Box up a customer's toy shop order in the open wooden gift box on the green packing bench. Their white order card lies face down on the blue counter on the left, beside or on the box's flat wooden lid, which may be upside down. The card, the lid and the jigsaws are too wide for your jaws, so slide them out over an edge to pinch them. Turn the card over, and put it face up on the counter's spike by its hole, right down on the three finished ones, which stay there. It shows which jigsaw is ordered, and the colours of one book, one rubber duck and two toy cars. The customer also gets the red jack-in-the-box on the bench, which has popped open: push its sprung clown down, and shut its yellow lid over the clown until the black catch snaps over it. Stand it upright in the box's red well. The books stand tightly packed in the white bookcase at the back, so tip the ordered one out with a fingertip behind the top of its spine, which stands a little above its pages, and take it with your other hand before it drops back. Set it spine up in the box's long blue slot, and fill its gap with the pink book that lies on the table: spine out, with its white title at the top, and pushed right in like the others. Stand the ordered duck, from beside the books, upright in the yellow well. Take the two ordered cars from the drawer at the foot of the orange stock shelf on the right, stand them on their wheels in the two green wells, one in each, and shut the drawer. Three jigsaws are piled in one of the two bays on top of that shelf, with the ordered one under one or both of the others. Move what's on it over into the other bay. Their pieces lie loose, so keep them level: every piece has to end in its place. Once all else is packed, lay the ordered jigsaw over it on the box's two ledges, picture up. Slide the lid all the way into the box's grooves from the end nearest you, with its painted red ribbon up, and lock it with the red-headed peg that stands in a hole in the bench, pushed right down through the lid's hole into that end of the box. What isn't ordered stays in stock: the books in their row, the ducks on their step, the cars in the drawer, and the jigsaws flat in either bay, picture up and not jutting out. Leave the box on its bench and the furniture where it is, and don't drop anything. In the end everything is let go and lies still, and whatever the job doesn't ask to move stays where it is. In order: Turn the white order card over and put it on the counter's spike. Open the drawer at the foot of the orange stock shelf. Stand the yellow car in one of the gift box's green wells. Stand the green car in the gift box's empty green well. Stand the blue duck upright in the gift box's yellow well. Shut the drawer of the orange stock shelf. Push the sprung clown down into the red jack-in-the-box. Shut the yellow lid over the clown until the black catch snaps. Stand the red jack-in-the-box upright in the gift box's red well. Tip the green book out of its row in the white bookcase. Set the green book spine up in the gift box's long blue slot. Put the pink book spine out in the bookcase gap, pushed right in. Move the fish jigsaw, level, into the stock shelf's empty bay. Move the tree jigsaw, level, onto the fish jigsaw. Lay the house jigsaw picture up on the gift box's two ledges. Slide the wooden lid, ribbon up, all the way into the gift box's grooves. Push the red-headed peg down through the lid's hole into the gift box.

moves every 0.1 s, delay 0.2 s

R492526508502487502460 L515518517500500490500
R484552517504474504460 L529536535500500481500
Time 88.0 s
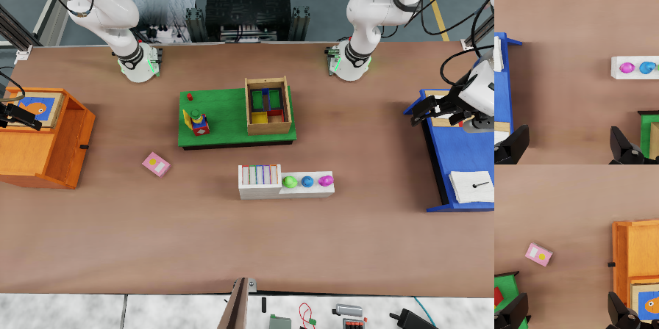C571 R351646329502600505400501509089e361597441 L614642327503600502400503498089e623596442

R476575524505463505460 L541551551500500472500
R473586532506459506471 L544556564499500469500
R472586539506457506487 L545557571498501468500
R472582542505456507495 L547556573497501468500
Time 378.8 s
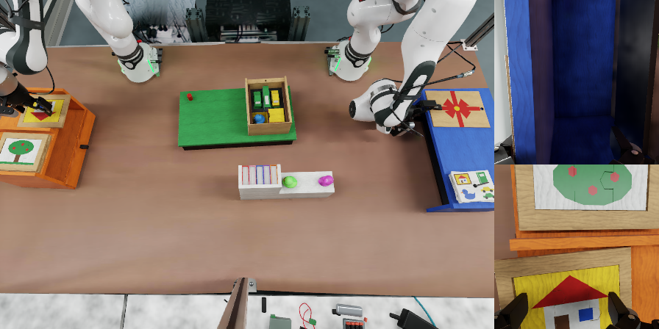C571 R300706375476597501403476504090e371594468 L692729385599515503485599499089e628605421

R514484512501500531500e542511524 L498506500
R513484511501500531500 L498506500
R514483510501500531500 L498506500
R513482510501500531500 L498506500
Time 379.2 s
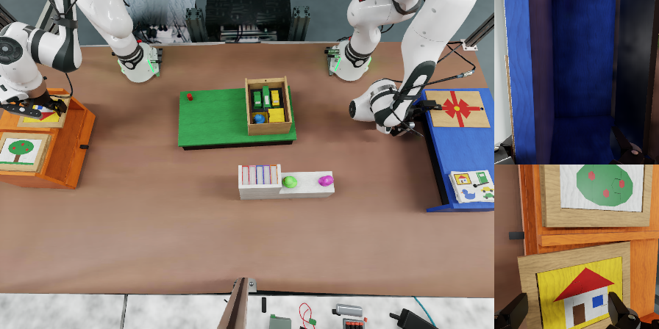C571 R308704376451587502413451503090e382596473 L692729385599515503485599499089e628605421

R511479510502500532500 L498506500
R507481510502500533500 L498506500
R504483509501501533500 L498506500
R500492508501500533500 L498506500
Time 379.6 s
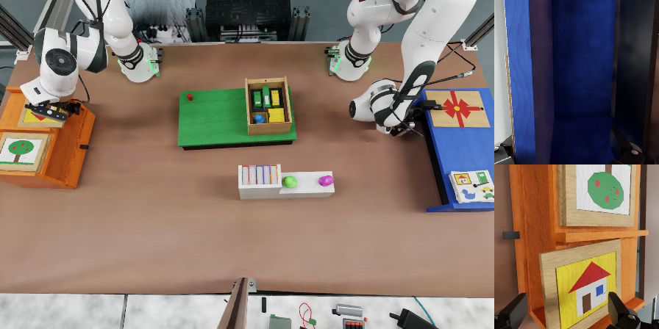C571 R316702376430572503428430502090e390599475 L692729385599515503485599499089e628605421

R496498507501500533500 L498506500
R494505505501500532500e506501460 L498506500
R494511503501500530500e491496444 L498506500
R497517499502499528500 L498506500
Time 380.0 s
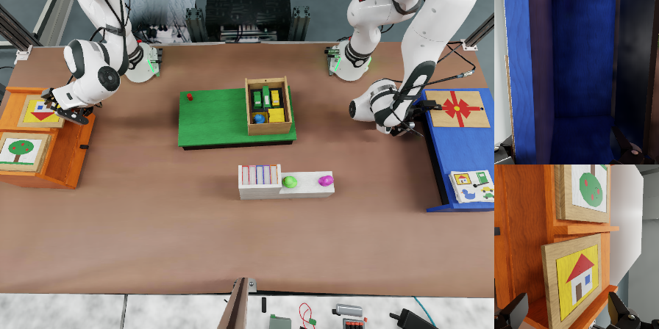C571 R319702378414550504450414502090e396601471 L692729385599515503485599499089e628605421

R500518493501499523500 L498506500
R502515488500499517500e498506442 L498506500
R502513485499499518500e532527451 L498506500
R500509486499498521500 L498506500
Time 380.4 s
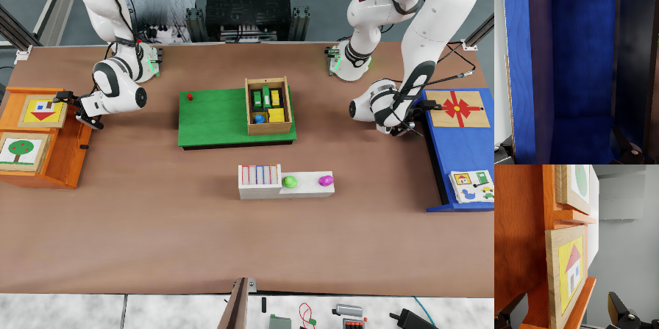C571 R319707383403524505476403499090e398602457 L692729385599515503485599499089e628605421

R498502488499498520500 L498506500
R492497491500498518500 L498506500
R489493492499498514500 L498506500
R488494491499498510500 L498506500
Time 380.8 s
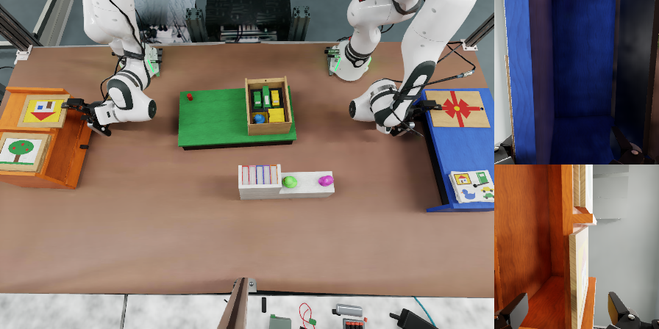C571 R320713382401513506487401498090e403607446 L692729385599515503485599499089e628605421

R487496492498499507500 L498506500
R487498493498499505500 L498506500
R487499493498499505500 L498506500
R488500493499499505500 L498506500
